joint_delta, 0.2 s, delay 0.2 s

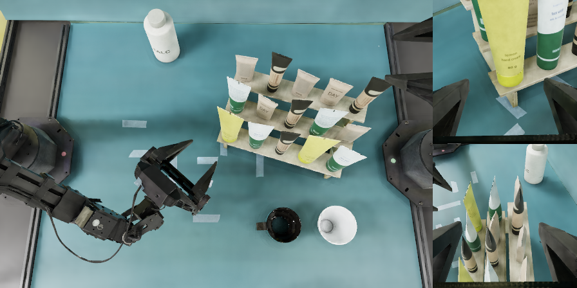R joints -15 -59 39 -4 44 5, 68 -236 371, 26 87 -41, 95 -30 -2, 62. L joints -32 18 34 88 73 -137, -14 52 127, 75 -62 -24, -65 -76 -5, 62. Camera -173 -2 778, 27 3 -96, 2 -100 -3

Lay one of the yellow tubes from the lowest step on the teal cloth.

R458524432517573478500 L519616355455598491500
